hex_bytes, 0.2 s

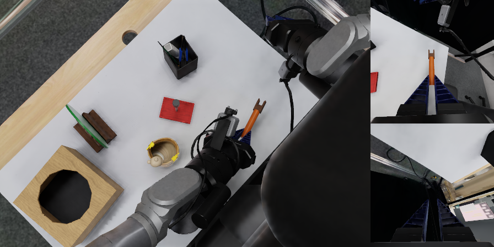R 217 867 406, -25 75 62, -97 -21 -13, 24. L 149 903 128, 55 59 59, 84 -36 -41, 15. Camera 995, 0 99 16, 100 0 0

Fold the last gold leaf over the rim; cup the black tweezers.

8008008007FD8047F9C5470D78A8BC7F6864AD8FFF
